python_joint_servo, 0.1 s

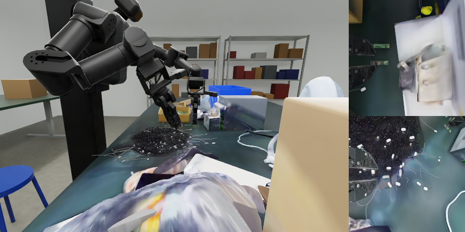R joints 15 -43 -8 -148 -21 89 33, 326 -254 114, 33 32 -89, 63 -78 -4, 22. L joints -76 29 -102 -82 153 31 65, 422 93 31, -1 1 -100, 0 -100 -1, 21. Camera 352 -943 323, -5 97 -24, 100 5 0
right.servo_j([0.263, -0.751, -0.136, -2.577, -0.363, 1.557, 0.577])
right.gripper.move(0.022)
left.servo_j([-1.328, 0.507, -1.787, -1.429, 2.664, 0.538, 1.127])
left.gripper.move(0.021)

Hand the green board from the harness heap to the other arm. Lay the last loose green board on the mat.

right.servo_j([0.174, -0.855, -0.189, -2.424, -1.091, 1.561, -0.080])
right.gripper.move(0.021)
left.servo_j([-1.350, 0.564, -1.775, -1.514, 2.680, 0.524, 1.157])
